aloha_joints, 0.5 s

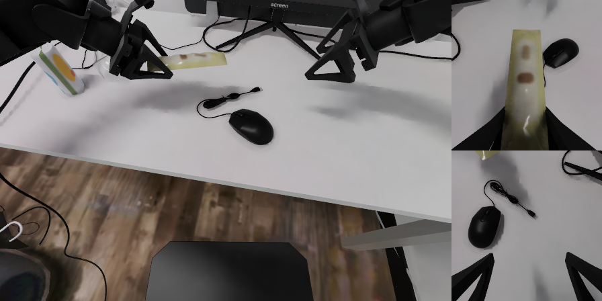R joints -76 55 80 -103 -81 17 50, 566 -153 139, 29 58 -76, 90 -43 2, 84. L joints 67 -52 -71 93 78 -39 -45, 562 145 122, 16 -72 -68, -98 -22 1, 40. Torso joints 140. Base. Camera 219 25 388, 50 -1 -87, 1 -100 1
[1.173, -0.904, -1.234, 1.618, 1.365, -0.678, -0.790, 0.40, -1.330, 0.954, 1.392, -1.800, -1.419, 0.290, 0.871, 0.84, 0.140, 0.000, 0.000, 0.000]

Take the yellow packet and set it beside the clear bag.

[1.114, -1.093, -1.216, 1.726, 1.365, -0.635, -0.739, 0.29, -1.294, 0.954, 1.401, -1.919, -1.393, 0.104, 0.865, 0.85, 0.140, 0.000, 0.000, -0.001]
